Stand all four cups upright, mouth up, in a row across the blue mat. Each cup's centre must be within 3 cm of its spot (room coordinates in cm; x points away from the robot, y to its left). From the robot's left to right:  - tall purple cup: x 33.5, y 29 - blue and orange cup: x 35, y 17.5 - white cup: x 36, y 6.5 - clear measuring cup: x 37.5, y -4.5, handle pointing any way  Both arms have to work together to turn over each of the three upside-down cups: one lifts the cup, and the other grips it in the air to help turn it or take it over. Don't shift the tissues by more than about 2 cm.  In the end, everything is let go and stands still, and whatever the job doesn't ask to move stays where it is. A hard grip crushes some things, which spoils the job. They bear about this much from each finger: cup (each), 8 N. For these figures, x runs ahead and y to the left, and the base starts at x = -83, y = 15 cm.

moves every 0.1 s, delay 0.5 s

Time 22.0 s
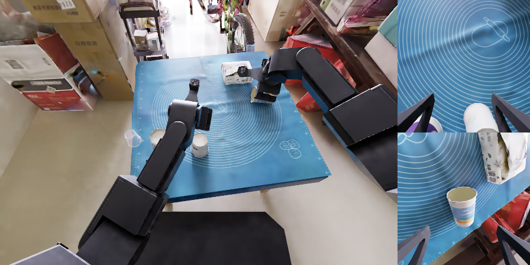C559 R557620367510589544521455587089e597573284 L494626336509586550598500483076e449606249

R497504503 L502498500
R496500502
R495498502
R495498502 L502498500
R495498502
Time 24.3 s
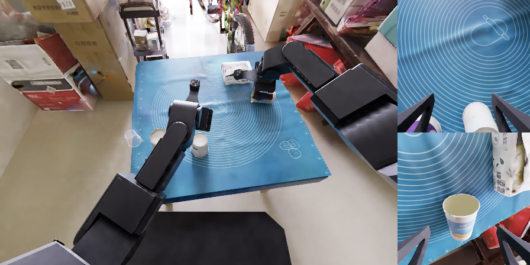C559 R557629373511593535512464592089e589566294 L495627335510587548599498483076e446605251

R503518505499501499495
R503514503499501500495
R503509501499501500495 Le495497505
R504504501500501500495 Le495497505
R502501500500501499495 L498499502
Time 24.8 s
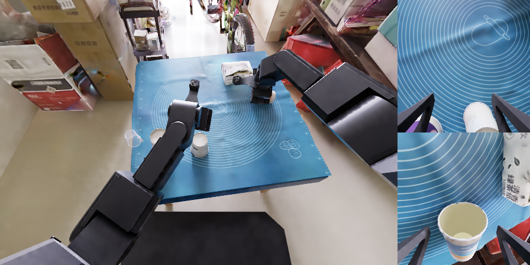C559 R558638376511593535512464592086e585564297 L494626336509587549598500483076e445605252

R499499500500500500495 L497498503
R497499500500499501495 L498499502
R498499500500500501495
R499499501500500500495
R498499501500500500495
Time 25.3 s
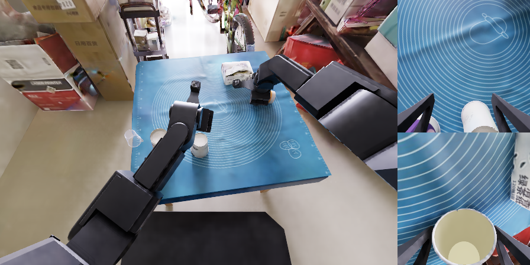C559 R559642377512593534513465593077e581563299 L495627335509587548598500482076e444604253

R499499500500500500495
R500500499500500500495
R500500499500500500495
R501501499500500500495
R501497499500500500509 L502497494
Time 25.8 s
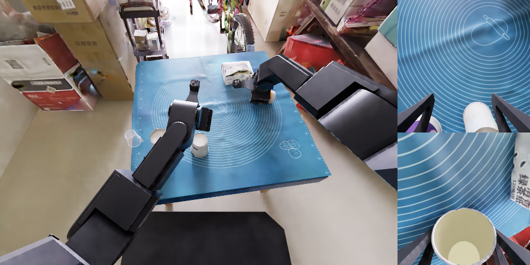C559 R559642377512593534513465593068e581563299 L495627336509587549598500482076e443604253

R501493499 L503495488
R499482501 L507493475
R501476501 L509492468
R501475502 L511495467
R499484502 L508495480
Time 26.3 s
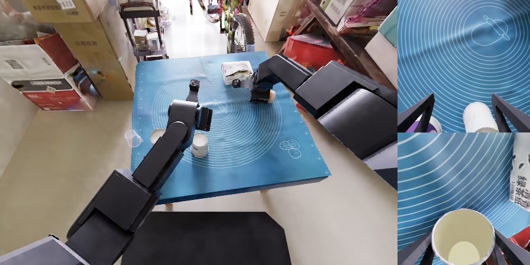C559 R559642377513593534513464593066e581563299 L494627336509587549599500483076e443605252

R497488502 L507497484
R498491500 L506501483
R499491500 L508503481
R501492500 L507503484
R502493500 L506500488
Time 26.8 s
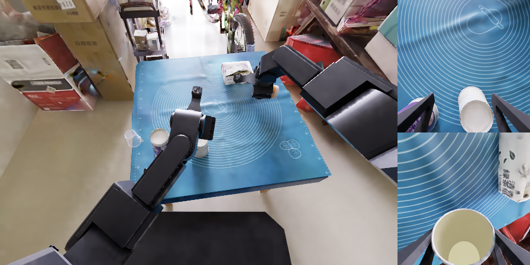C559 R559634377514593535512464592066e585563298 L497624326508587549599500483076e444606247

R501493500 L506500488
R500495500 L505500490
R500497500 L505502492
R501498500 L504504493
R501498500 L505506492
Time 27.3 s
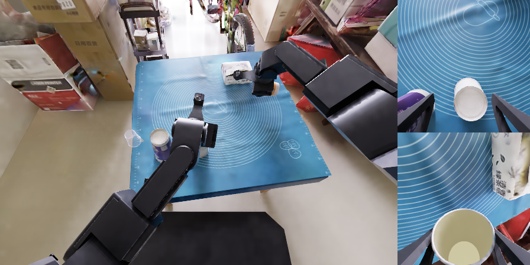C559 R559631377513593534512464593066e586563297 L498625321508587549599501483076e444607243

R502498500 L504505493
L503504493
L503502494
L504502495
L504502495
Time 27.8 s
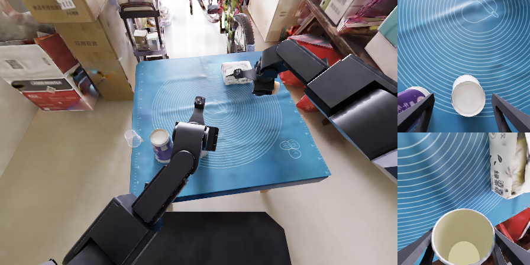C559 R559630377513593535512464592066e586562297 L498626319508586550599501483076e444608242

L503502495
L503501496
L503500498
L502499499
hold
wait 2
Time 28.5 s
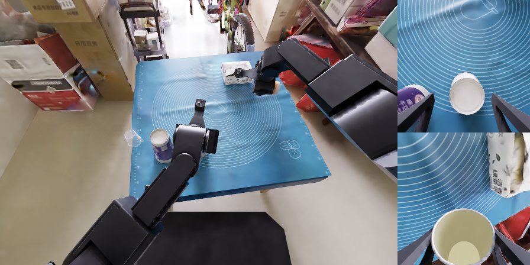C559 R559630377512593535513464592066e587562297 L498627317508587549598501483076e444608240

hold
L500501501
L501503501
L501509501
L502514501
L501520500498500501495
L500521500497500501495
L501516500497500501495
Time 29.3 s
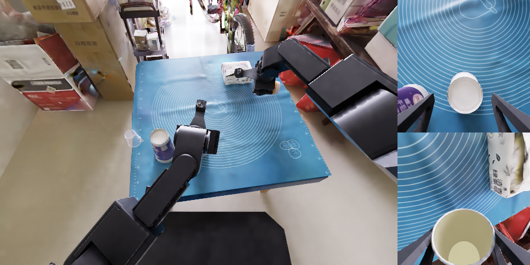C559 R559630377512593535513464592066e587562297 L499627318509586550598500483076e444608240

L499512500498499501495
L500507500499500500495
L499505499499500500495
L498504500499500500495
L498504500499500500495
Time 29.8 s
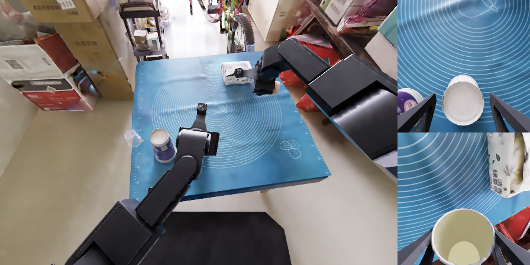C559 R559630377512593535513464592066e587562297 L500632318508586550598500482071e445608239

L498504500498499501495
L497504500498499501495
L498502501499500500495
L499500501500500500495
L499500501500500500495
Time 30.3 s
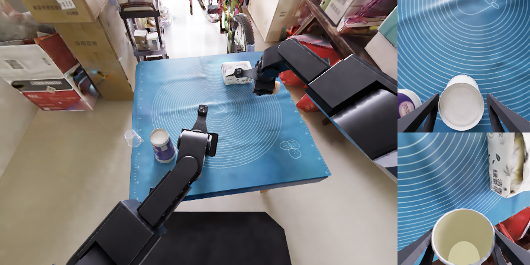C559 R559630377512593535513464592066e587562297 L500633319509586550598500482061e445608239

L499499501500500500495
L499499501500500500495
L499500500500500500495
R497499500500500502500 L499496500500500500509
R494499499501501504500 L500491500
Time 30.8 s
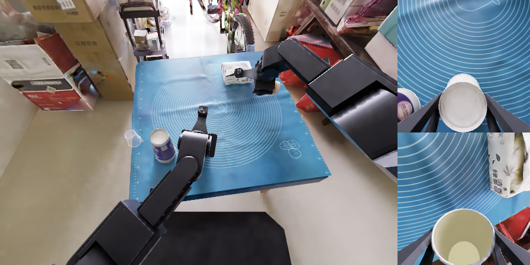C559 R559630377512593535513464592066e587562297 L500634318509587549598500482054e445608239

R487498499502501509500 L500482502500499495500
R482499496502501513500 L500475504501499491500
R478500493503502516500 L498469509502498485500e490497504
R474499494504503519500 L496468512501498481500e488497503
R472498494504502519500 L488469517503497482500
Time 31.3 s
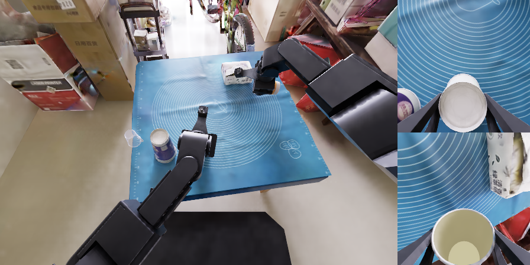C559 R558629377511593535514464592066e587563297 L500634318508587548598500482054e445608239

R472497494504502519500 L489469518503496481500
R472495494504502519500 L491471515501496481500
R473497494504503519500 L491471516501496481500
R473497494504503519500 L490471517502496481500
R470498493504502519500 L490471518502496480500
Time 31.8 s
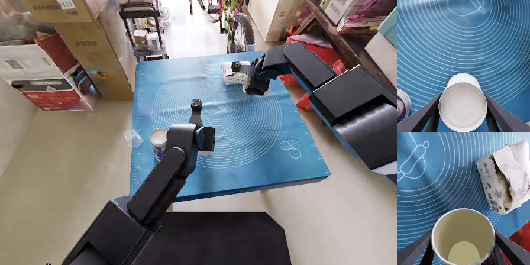C559 R546627376483590541528465589066e589569291 L501626319531585544595473484054e443608239

R468498493504502519500 L490472518502496481500
R465498492503502520500 L491474518501496481500e499499504
R463498492503501520500 L494475517500497480500e501499505
R465499492504501520500 L491478518500497482500
R467501493503502520500 L490482519499496482500
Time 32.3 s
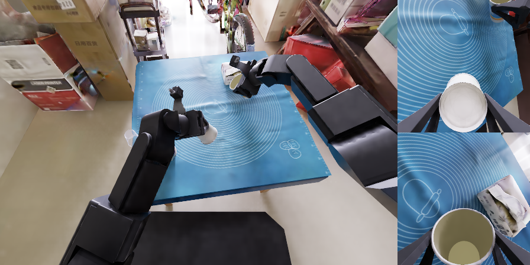C559 R534624375457575550544470584066e589577285 L499617325557570543580441490054e441608238

R467504492502502519500 L492482518499496481500
R467506493502503519500 L493482517498497480500
R468510492502503519500 L492483518498496481500
R472516491501502518500 L492483518498496481500
R477520492500502514500 L494483516499497482500e504498508
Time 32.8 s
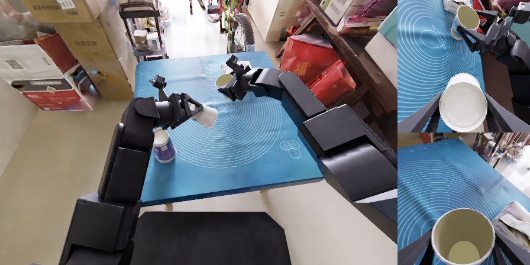C559 R518621373435551557556480581066e585585279 L497605332576546545555416493054e442608239

R486518495498502508500 L495490512499498489500e496498507
R490517495498501504500 L495493510499499492500
R492516496499500504500 L493491510499498490500
R492518496499500502500 L493490511499498490500
R492516496498500501500 L497491507500499493500e497498505
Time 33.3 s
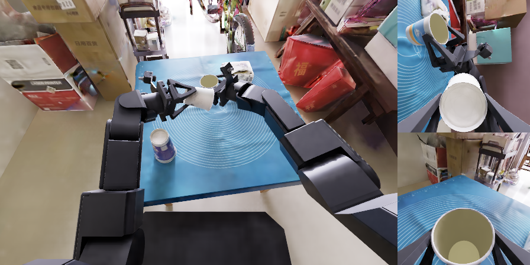C559 R505620371425521562563494578066e577590276 L495596339586517548520402498054e447608240

R492513496 L499493506501499495500e494498504
R493512497 L498495504501500498500
R494513497 L498496503500500497500
R494509499 L499494503
R493506500 L499497503
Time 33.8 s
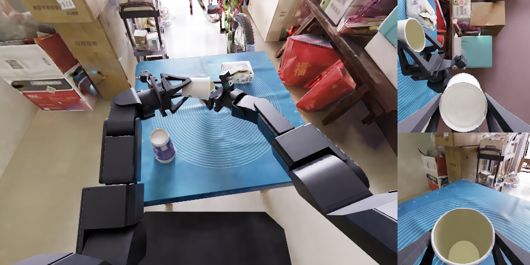C559 R503625371425516564565500576066e573591276 L493593342587506549506400500054e448608242

R493504500 L500497502e490498503
R493503500 L499496502e490498503
R493503499
R493501500 L499497501
R493501500 L500497502
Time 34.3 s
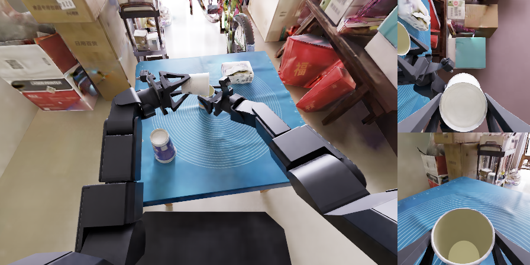C559 R503629370425516564565502576066e572591277 L492592343587501549501400501054e447608243

R493501500 L500497501
R495500500
R498500499
hold
hold
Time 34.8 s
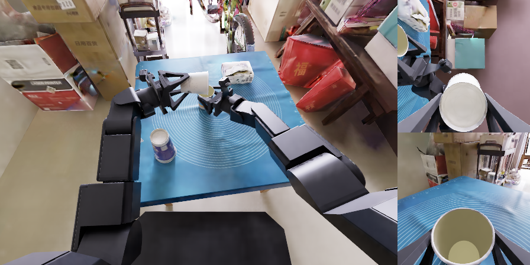C559 R502630370425517564565501576066e572591277 L492591344587500550500400500054e445607243

R500500499500500499521
R500500500500500499521
R500500499500500500513
hold
hold
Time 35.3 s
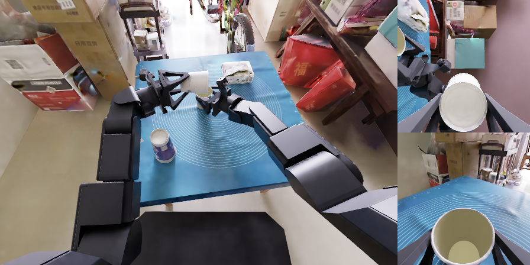C559 R501630370424517563564501577066e571590278 L492591344587500550500400500054e445607243

hold
hold
R500495500 L498500500
R500490500 L496500500
R502479499500500503500 L493500500
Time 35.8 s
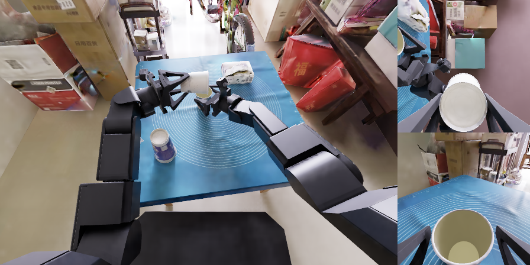C559 R501631370424517563564501577086e571591278 L492591344587500550501400500054e445607243

R505474497498500504500 L492500500
R514474494493501507500 L494499501
R518474492490502511500 L497499501
R521477489488502513500 Le493498500
R521481487487501513500 L498499500e493498500
R522482487487502513500 L498502500
R523482487486502513500
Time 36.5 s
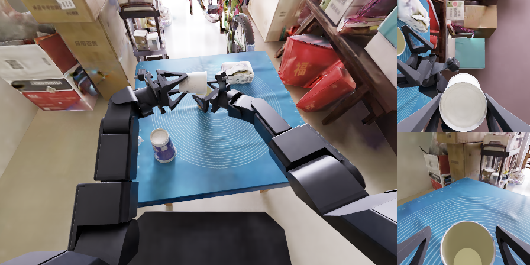C559 R501622369423519561563507577086e573592274 L491591343587501549501400500054e443607243

R521482486486501513500
R522482486487502513500
R522481486487502513500
R521482485486502513500
R519482485486502513500
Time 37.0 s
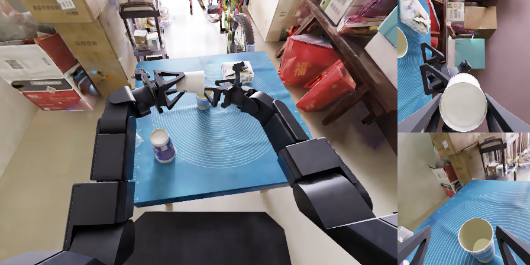C559 R508613362419517557558542570086e576598265 L489591344587501550501400500054e442607243

R518480484487501513500
R515478483487501513500
R514478483487501513500
R509476482488501514500 Le494499500
R503476482488502514500 Le494498500
